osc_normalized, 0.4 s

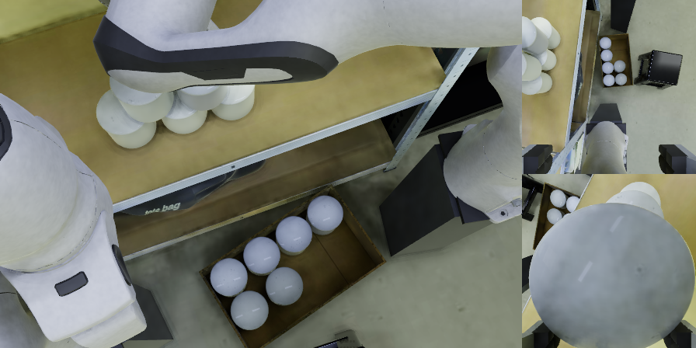R 319 67 764, 15 -24 -96, 83 55 0, 76. L 8 211 905, 2 1 -100, -99 -13 -2, 78. Camera -130 93 1409, 28 -10 -95, -34 -94 0

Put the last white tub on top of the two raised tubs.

[-0.001, -0.002, -0.050, 0.000, 0.000, 0.000, -0.53, 0.000, 0.000, 0.000, 0.000, 0.000, 0.000, -1.00]
